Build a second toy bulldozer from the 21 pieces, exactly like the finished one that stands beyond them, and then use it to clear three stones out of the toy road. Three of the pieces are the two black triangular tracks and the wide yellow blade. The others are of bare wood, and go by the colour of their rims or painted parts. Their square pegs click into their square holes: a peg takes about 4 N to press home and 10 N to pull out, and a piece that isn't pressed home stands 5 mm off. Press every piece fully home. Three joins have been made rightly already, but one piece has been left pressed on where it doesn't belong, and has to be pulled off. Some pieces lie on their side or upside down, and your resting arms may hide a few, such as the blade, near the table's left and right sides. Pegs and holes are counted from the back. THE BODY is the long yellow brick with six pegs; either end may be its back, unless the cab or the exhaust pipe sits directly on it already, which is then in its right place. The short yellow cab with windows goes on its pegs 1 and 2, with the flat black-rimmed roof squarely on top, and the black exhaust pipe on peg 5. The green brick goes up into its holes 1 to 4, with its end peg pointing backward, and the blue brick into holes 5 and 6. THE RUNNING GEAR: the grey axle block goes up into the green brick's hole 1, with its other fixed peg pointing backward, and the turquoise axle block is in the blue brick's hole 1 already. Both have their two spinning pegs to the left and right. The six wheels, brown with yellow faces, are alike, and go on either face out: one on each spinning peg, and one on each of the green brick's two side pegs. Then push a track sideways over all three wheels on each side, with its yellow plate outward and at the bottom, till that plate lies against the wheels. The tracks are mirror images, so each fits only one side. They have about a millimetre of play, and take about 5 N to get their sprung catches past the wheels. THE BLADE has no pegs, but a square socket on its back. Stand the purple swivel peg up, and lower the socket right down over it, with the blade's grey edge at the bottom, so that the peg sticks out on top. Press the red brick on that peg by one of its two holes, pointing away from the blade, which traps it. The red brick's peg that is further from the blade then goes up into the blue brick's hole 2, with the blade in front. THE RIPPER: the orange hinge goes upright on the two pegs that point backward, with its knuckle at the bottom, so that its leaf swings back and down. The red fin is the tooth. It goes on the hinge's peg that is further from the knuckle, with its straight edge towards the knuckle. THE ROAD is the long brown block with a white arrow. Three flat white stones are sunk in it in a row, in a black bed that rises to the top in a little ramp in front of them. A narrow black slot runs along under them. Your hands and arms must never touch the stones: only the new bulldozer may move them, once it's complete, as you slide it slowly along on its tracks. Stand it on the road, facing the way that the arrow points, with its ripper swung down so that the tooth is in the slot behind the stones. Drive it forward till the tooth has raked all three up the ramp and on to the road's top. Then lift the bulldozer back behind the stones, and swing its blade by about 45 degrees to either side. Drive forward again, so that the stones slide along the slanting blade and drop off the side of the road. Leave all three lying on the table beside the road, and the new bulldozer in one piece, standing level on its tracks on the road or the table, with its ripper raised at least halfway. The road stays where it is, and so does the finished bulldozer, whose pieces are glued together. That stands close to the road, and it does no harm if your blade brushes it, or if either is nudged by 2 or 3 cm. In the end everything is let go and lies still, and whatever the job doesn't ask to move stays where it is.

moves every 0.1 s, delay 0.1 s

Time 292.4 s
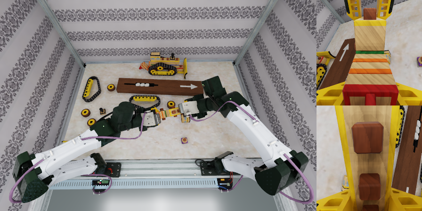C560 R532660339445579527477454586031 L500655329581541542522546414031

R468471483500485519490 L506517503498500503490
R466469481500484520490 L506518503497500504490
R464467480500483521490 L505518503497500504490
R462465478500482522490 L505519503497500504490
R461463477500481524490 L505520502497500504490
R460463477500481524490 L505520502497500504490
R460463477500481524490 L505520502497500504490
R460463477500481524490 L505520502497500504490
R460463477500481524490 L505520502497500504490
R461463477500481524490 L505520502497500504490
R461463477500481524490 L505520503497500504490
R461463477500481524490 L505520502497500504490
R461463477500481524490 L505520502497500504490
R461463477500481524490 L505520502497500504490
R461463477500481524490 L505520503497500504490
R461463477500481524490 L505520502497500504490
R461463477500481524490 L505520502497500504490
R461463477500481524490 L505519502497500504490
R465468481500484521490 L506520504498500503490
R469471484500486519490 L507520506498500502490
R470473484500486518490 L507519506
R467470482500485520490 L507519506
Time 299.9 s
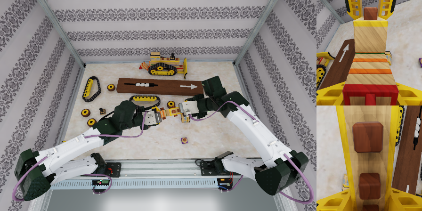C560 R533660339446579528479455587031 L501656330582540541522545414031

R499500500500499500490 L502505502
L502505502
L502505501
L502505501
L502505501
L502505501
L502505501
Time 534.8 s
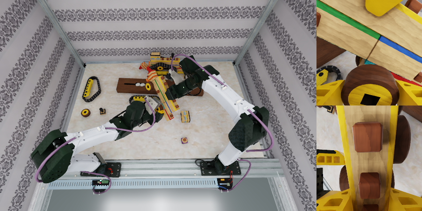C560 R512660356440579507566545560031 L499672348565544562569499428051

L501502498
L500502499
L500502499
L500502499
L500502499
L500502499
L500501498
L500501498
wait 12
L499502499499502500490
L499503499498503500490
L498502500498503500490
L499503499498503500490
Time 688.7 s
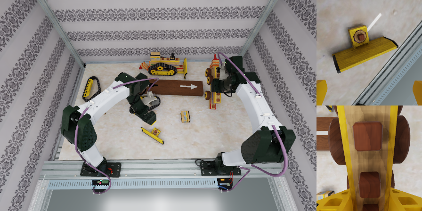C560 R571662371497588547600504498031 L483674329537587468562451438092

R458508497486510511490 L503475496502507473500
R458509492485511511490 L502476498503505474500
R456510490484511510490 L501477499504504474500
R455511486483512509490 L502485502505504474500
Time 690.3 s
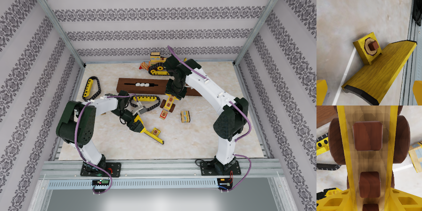C560 R514668359486598511590517460031 L478698330574561471527434430092

R494516466484510491490 L504493505504500488500
R498517467485509490490 L504488506504500489500
R498519468486508489490 L504487504502499490500
R497519469486506489490 L504488503501499491500
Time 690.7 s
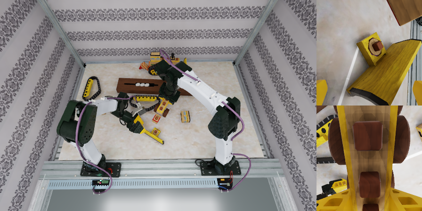C560 R507671355487599506587514452031 L478699331576559473524436427092

R503516474488505489490 L503488502500499491500
R508516478489504489490 L503488502500499492500
R513516481491504489490 L503487502500499492500
R514517482491503489490 L503488502500499492500
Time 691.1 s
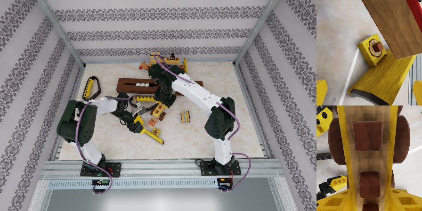C560 R504673352488599504585512449031 L478699331576559473524436427092

R514520481492502489490 L503488502500499492500
R515523481492501488490 L503488502500499492500
R515525481492501488490 L503488501500499492500
R514520483493501489490 L503488501500499492500
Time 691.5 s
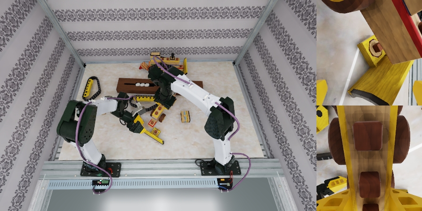C560 R504675351489599502585510449031 L478699331576559473524436427092

R515516486494501489490 L502489501500499493500
R516514486494501489490 L502489501500500493500
R517513486494501489490 L502490501500500494500
R517513485493501489490 L502490501500500494500
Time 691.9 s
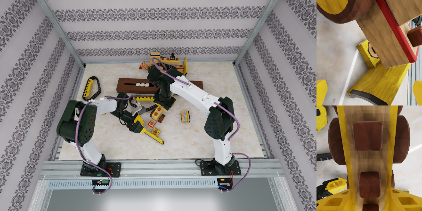C560 R503677351489599503585511448031 L478699331577558473523436427092

R517513484493501489490 L502490501500499494500
R517513484493501489490 L502490501500499494500
R517513484493501489490 L502490501500499494500
R517513484493500489490 L502490501500499494500
R518513484493500489490 L503490501500499494500
R518513484493500489490 L502490501500499494500
R518513484493500489490 L502491501500500495500
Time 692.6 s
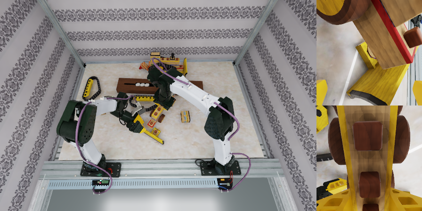C560 R503677351489599503585511448031 L479698331578556473522435427092

R518512484493500489490 L502492500500500496500
R518512484493500489490 L502492500500500496500
R516510485493500490490 L502493500500500496500
R515509486494500490490 L502493500500500497500
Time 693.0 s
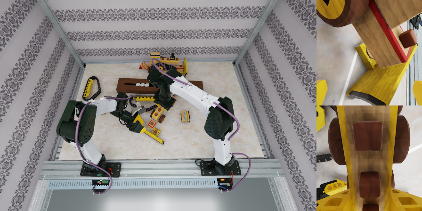C560 R503678351490599503585510448031 L479698331579556474522435427092

R515509486494500491490 L502493500500500497500
R515509486493500491490 L501493500500500497500
R515509486493501491490 L501493500500500497500
R515509486493501491490 L501493500500500497500
R515509486493501491490 L502493500500500497500
R515509486493500491490 L502493500500500497500
R515509486493500491490 L501493500500500497500
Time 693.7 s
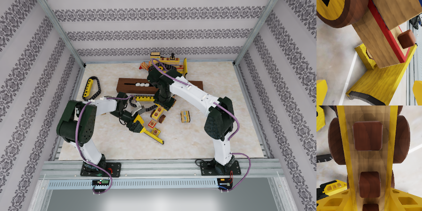C560 R503678351491600503585510448031 L479698331579555474521435427092

R515508486493500491490 L501494500
R515509486493500491490 L501494500
R514508486493500491490 L501494500
R514509487493500491490 L501494500
R514508487493500491490 L501494500
R514508487494500491490 L501494500
R514508487494500492490 L501494500
R513508487494500492490 L501495500
R513508487494500492490 L500495500
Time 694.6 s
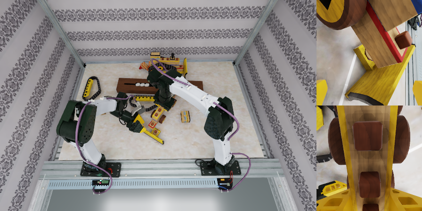C560 R504678350492600503585509448031 L479698331580554474520435427092

R513507487494500492490 L500496500
R513507487494500492490 L500497500
R513507488494501492490 L500497500
R514507488494501492490 L500497500
R513507488494500492490 L500497500
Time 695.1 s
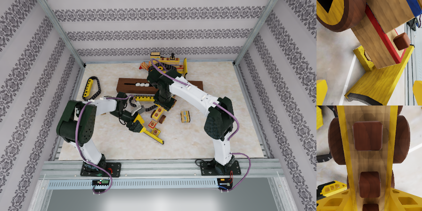C560 R504678350492600503585509448031 L479697331580554474520435427092

R513507488494500492490 L500497500
R513507488494500492490 L500497500
R513507488494500492490 L500497500
R513507488494500492490 L500497500
R513507488494500492490 L500497500
R513507488494500493490 L500497501
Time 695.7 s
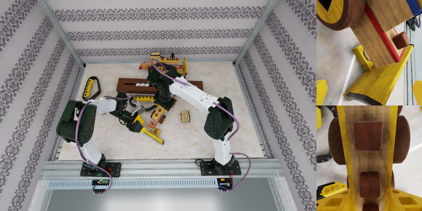C560 R504678350493600502585508448031 L479697331580553473520434428092

R511506490495500494490 L500498502
R508504492496500496490 L500498502
R506503494497500497490 L501498502
R506503494497500497490 L501498502
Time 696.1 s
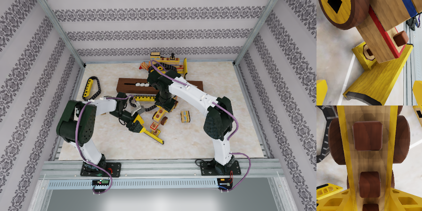C560 R506679349496600500585504448031 L479697331580553473520434428092

R506503494497500497490 L501498502
R506503494497500497490 L501498502
R506503494497500497490 L501498502
R506503494497500497490 L501498502
R505503495497500497490 L501498502
R504502496498500498490 L501498502
R502501498 L501498501
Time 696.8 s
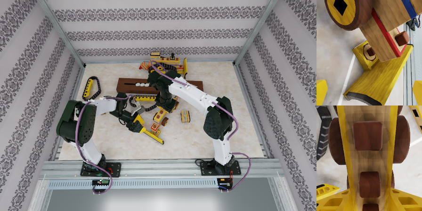C560 R507680348497600498585501448031 L479697331580553473520434428092

hold
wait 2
R503502498501501499490
R504504498501502498490
R505505497502503497490
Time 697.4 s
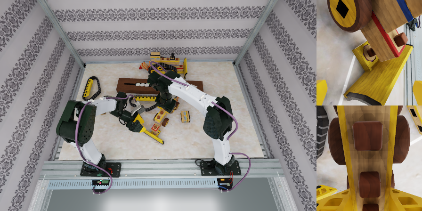C560 R507681347499600497585499448031 L479697331580553473520434427092

R503501500505504499490
R500498502505503500490
R498494504505502502490
R497492505505501502490
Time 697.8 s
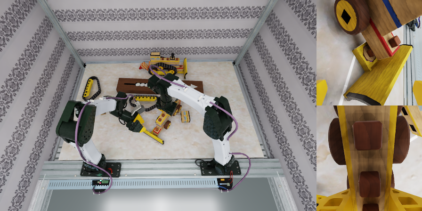C560 R509684345504600496584494446031 L479697331580554474520434427092

R497492505505501502490
R497492505505501503490
R497492505505501502490
R497492505505501502490
R497492505505501502490
R497492505505501503490
R497492505505501502490
R497493505505501502490
R497493505505501502490
R497493505505501502490
R497493505505501503490
R497493505505501502490
R498493505505501503490
R498493505505501503490
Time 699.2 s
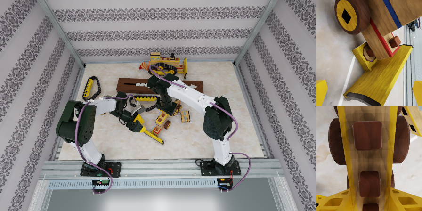C560 R509683345504600496584494446031 L479697331580553474520434427092

R498494505504501503490
R497494506504501503490
R497494506504501503490
R497493506504501503490
R497493506504501503490
R497494505504501503490
R497494505504501503490
R497494506504501503490
R497493506504501503490
R497493506504501503490
R497494506504501503490
R497494506504501503490
R497493506504501503490
R497493506504501503490
R497493506504501503490
R497494506504501503490
R497494506504501503490
R497494506504501503490
R497494505504501503490
R497494505504501503490
R498494505504501502490
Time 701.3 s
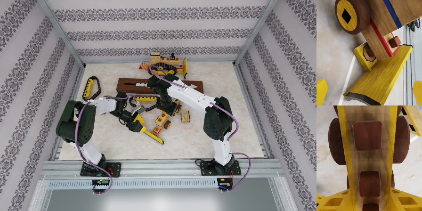C560 R509683345504600497584495445031 L479697331580553474520434427092

R498494505504500502490
R498494505503500503490
R498494505503500503490
R498494505503500503490
R498494505503500503490
R498494505503500503490
R498494505503500503490
R498495504503500502490
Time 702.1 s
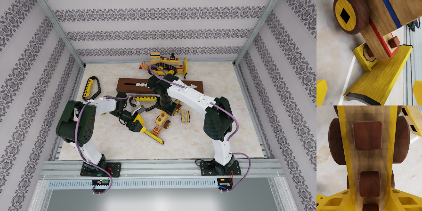C560 R509683346503600499584496445031 L479697331580553474520434427092

R501495500
R503496498
R503497496
R503497496
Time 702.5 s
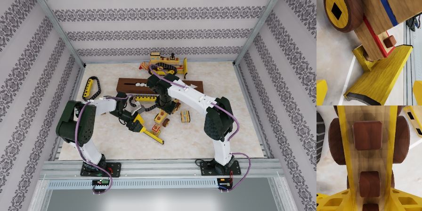C560 R508683347502600502583499445031 L479697331580553474520434427092

R503497496
R503497496
R503497496
R503498496
R503498496
R503498496
R502499496
R502499496
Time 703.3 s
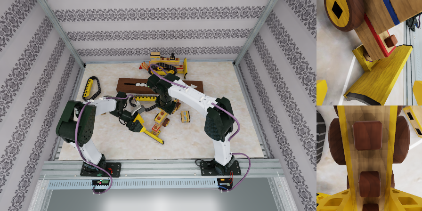C560 R508682347502600502583500445031 L479697331580553474520434427092

R503500496
R502499496
R502500496
R502499496
R502499496
R502499497
R502499496
R502499496
R502499496
R502499496
R502499496
R502499496
R502499497
R502499497
R502499497
R501499498
R501499498
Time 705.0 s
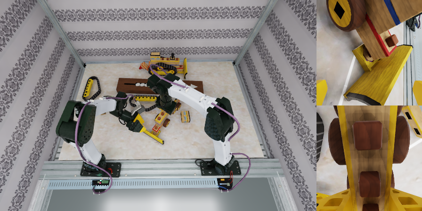C560 R508682347502600502583499445031 L479697331580553474520434427092

R501500498
R501500498
R500499498
R501500498
R500500498
R501499498
R501500498
R501499498
R501500498
R500500498
R500500498
R501500498
R499500497
R496500495500499500490
R497500495
R497500495
R498500496
R499501498
R499501498
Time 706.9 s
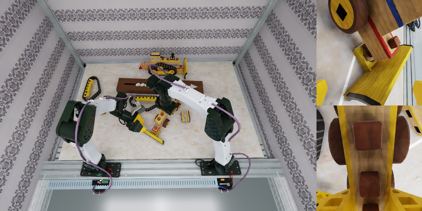C560 R508682346502600502584499446031 L479697331580553474520434427092

R499501498
R499501498
R499501498
R499501498
R499501498
R499501498
R499501499
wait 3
R500503500
R500504500
R500505500
